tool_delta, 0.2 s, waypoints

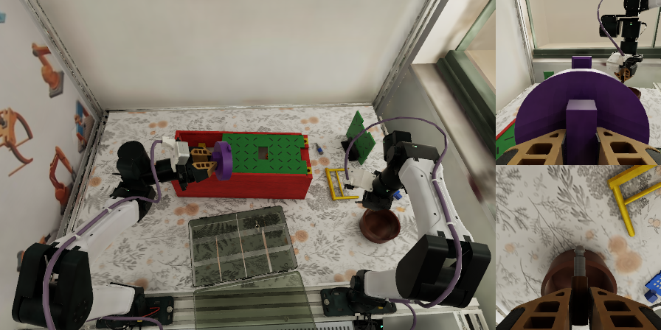R 350 734 355, -4 100 6, 41 -4 91, 11. L -85 604 404, 97 -2 24, 24 5 -97, 18. Camera 879, 1 84 54, 100 -1 0

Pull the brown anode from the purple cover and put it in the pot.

R464501510502486499489 L500500500500500500482
